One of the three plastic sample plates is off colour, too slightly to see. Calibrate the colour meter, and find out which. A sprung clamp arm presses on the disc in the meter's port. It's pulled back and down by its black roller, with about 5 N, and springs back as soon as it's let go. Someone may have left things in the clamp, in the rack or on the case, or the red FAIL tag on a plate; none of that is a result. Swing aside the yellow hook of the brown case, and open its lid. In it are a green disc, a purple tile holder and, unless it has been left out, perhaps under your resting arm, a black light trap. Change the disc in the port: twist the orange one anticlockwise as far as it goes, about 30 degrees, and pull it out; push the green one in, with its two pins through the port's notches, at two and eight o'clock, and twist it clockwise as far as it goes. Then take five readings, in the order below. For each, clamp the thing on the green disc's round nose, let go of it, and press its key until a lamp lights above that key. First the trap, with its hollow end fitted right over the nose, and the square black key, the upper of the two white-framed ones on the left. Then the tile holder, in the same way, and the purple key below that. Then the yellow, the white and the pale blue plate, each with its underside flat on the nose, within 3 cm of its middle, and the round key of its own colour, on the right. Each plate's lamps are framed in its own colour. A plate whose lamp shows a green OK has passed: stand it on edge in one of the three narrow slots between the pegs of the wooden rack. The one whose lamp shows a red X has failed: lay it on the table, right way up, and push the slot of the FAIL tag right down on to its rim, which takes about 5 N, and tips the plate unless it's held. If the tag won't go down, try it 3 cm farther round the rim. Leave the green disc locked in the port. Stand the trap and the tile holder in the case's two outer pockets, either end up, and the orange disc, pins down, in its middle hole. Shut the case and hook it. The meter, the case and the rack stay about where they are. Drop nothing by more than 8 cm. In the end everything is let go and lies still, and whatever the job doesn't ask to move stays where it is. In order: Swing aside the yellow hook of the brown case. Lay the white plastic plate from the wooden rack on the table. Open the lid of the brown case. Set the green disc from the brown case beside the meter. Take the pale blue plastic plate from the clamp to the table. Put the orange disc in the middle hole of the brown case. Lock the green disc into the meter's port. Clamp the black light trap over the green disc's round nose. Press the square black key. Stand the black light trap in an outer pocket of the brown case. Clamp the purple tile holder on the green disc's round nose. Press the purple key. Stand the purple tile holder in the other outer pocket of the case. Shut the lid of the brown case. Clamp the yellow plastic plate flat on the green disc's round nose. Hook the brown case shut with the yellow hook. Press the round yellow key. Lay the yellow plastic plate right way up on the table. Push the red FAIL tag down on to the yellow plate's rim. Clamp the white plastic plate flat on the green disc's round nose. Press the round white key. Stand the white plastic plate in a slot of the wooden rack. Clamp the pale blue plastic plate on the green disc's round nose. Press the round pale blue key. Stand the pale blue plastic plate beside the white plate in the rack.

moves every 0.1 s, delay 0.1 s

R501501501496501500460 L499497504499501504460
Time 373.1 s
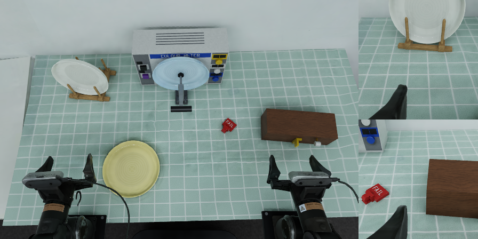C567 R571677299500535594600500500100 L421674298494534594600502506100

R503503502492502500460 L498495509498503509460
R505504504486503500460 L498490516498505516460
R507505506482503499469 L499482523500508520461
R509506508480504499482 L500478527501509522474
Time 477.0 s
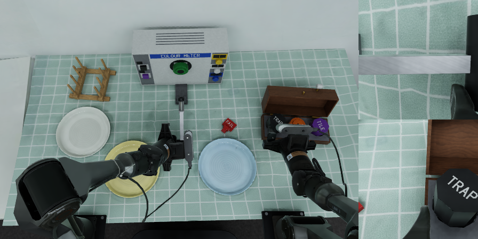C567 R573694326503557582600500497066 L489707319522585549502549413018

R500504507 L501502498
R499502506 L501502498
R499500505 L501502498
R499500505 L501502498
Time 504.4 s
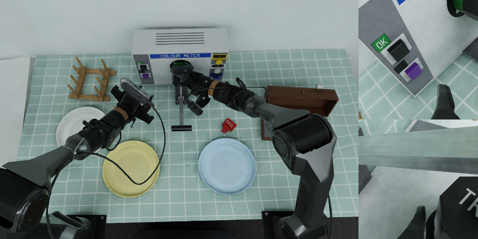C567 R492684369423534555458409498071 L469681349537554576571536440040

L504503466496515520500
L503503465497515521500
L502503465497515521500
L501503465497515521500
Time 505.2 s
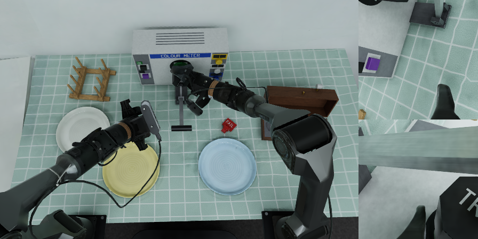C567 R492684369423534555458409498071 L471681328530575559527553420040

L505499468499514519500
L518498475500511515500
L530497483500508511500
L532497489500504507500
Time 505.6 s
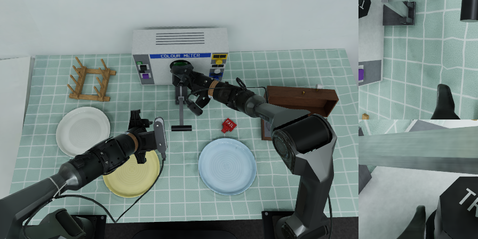C567 R492684369423534555458409498071 L476680319525580555505555417040

R500499498 L532507498500502504500
R501498495 L532515505
R501498496 L523513505
R501496498501500500460 L515513507
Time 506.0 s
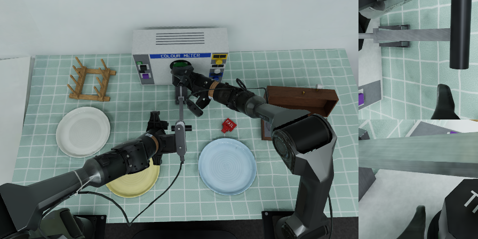C567 R493686368424535554458409499071 L486684320522581554502555417040

R500493499502500501460 L510513508
R499492500502500501460 L509516511
R500496500501500500460 L509518512
R501496500501500500460 L506512509
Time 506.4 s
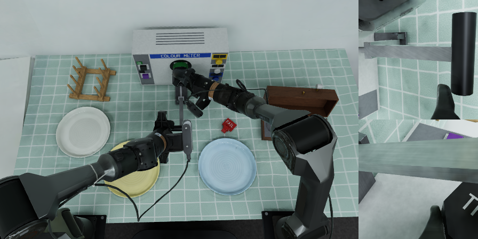C567 R492685368423534554459409499050 L489689323522581554501555417040

R501496500501500500460 L504505504
R500496500 L503500501500500499460
R500496499 L503499501500500499460
R500496499 L502500500500501499477
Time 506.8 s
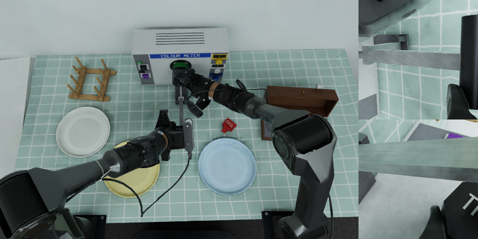C567 R492685368423534554459409499050 L489690325522580555502556417018

R500495500 L501503497499501500483
R500495500 L501503497499501500483
R500495500 L501503497499501500483
R500495500 L502512493498501500490
R500495500 L502521489496501500490
R500495500 L502532485495500500490
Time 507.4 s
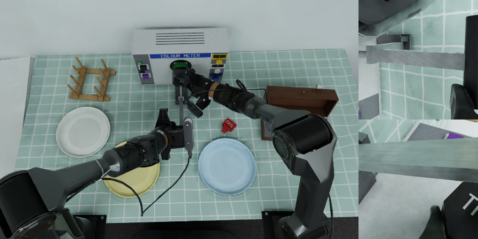C567 R492685368423534554459409499050 L489690325522580556502557418018

R500496500 L502543481493500500490
R500496495 L502550481491500500490
R500497491 L502550484491500500490
R500496492 L502540488493501500490
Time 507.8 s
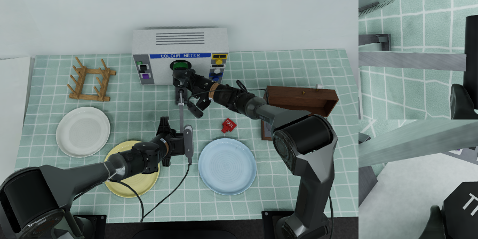C567 R493686366424535554457410499050 L489701320522583551502552415018

R506495493 L502525492495501499490
R511494494 L502514495497501499490
R511493495 L502509496
R512493499 L502508496
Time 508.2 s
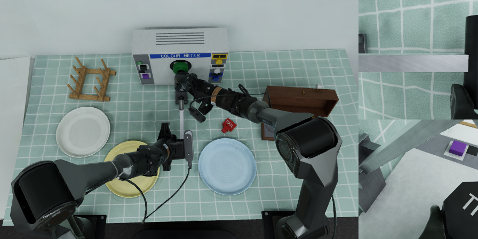C567 R495686363424536554457410499050 L489705319522584550502551414018

R511493500 L502507496
R510493500 L502507496
R509494499 L502506496
R508494499 L501506496
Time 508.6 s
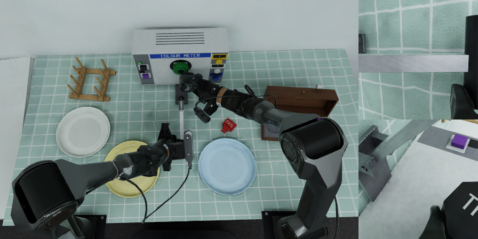C567 R499686363424535554458409499050 L489706319522584550502550414018

R508494499 L501506496
R507494500 L502506496
R504494500 L502506496
R501494500 L501506496
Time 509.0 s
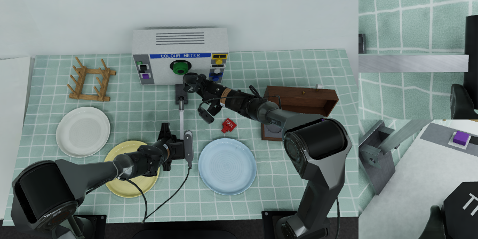C567 R501686363424535554457409499050 L489706319522584550502550414018

R500494500 L502506496
R500494501 L502506496
R500494501 L501506496
R500494501 L501506496
R500494501 L502506496
R500494501 L502506496
R500495501 L501506496
R500496501 L502506496
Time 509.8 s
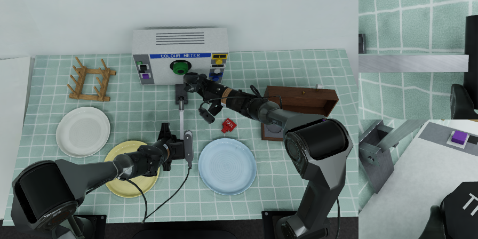C567 R501685363423534554458409498050 L489706319522584550502550414018

R500498500 L502506496
L501506496
L502506496
L502506496
L502506496
R505500499497503502490 L502506496
R510500499493505504490 L502506496
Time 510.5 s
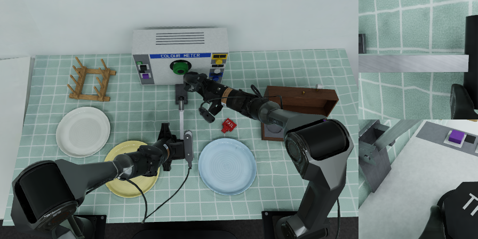C567 R501684362423534554459409498050 L489706319522584550502550414018

R518500497489509507490 L502506496
R523500496485513509490 L502506496
R526500495484515511490 L502506496
R527501495483516511490 L502506496
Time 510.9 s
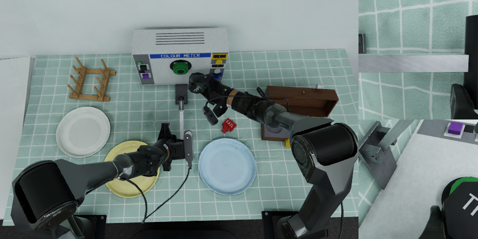C567 R507683361426534558468406514050 L489706319522584550502550414018

R529502495483516511490 L501506496
R529503495483516511490 L502506496
R529504494483517511490 L502506496
R528505493483517511490 L502506496
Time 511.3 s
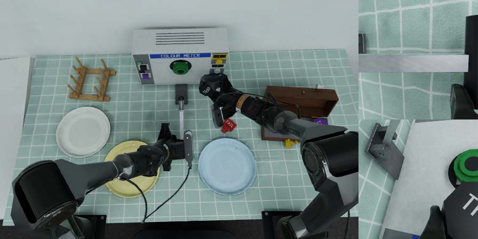C567 R516682358432536564484408535050 L489706319522584550502550414018

R529505493483517511490 L501506496
R529505493483517512490 L501506496
R529506493483517512490 L502506496
R528506493484517511490 L502506496
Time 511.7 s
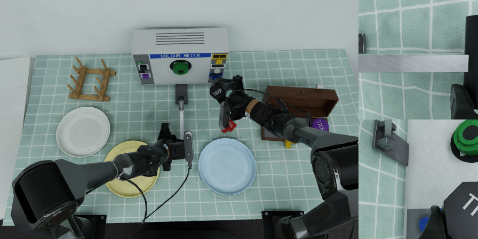C567 R525682356439539569504414551050 L489706319522584550502550414018

R528507492484517511490 L502506496
R528507492484517511490 L501506496
R528508491484518512490 L502506496
R528508491484518512490 L502506496
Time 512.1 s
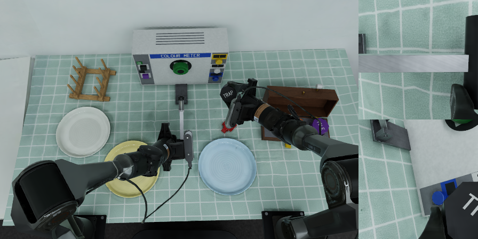C567 R533683353447543573525425562050 L489706319522584550502550414018

R527509490485518512490 L502506496
R528509490485518511490 L502506496
R527509489486518511490 L501506496
R527509488486518511490 L501506496
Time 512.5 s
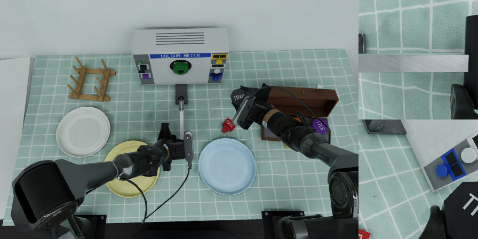C567 R542684350456547576547440565050 L489706319522584550502550414018

R526510487486518511490 L502506496
R526510487486519512490 L502506496
R525511486486518511490 L502506496
R525511485487518511490 L502506496
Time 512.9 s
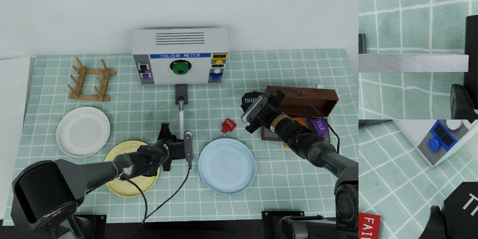C567 R550685346465552578568457560050 L489706319522584550502550414018

R525512485487518510490 L501506496
R525512485487519510490 L502506496
R525513486487519510490 L502506496
R525514487488519510490 L502506496
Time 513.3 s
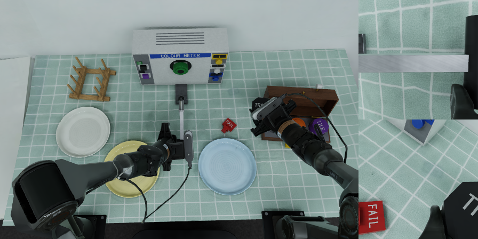C567 R557687342474558577584473548050 L489706319522584550502550414018

R525515487488519510490 L502506496
R525515487488520510490 L502506496
R526515488488520510490 L502506496
R526515489489520509490 L501506496
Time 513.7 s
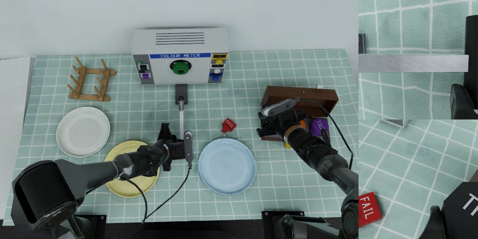C567 R565690338483563575595490530050 L489706319522584550502550414018

R518512492492514505490 L502506496
R516513493493512504490 L502506496
R515513494493511504490 L501506496
R514513494494511504490 L501506496
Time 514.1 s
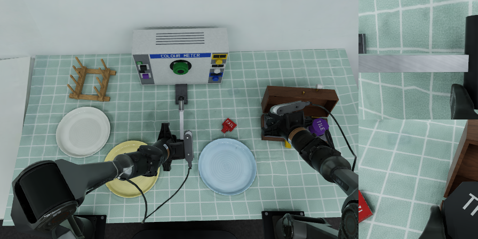C567 R570692337489567574599498517050 L489706319522584550502550414018

R510516495495508502490 L502506496
R507518496495504500490 L502506496
R506518497496502499490 L502506496
R504517499496501499490 L502506496
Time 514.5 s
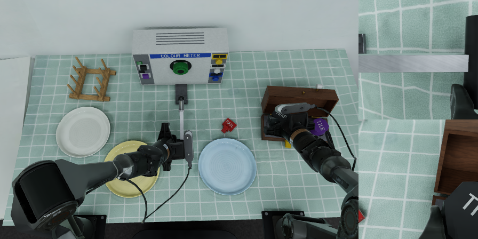C567 R572695336492568573600501510050 L489706319522584550502550414018

R502517499 L502506496
R502516499 L502506496
R501513499 L501506496
R500510498 L502506496
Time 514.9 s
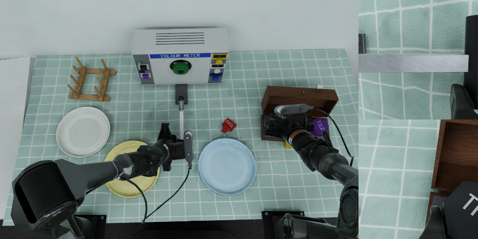C567 R573698336493569572600501509050 L489706319522584550502550414018

R500509498 L502506496
R500509497 L502506496
R500509497 L501506496
R500508497 L502506496
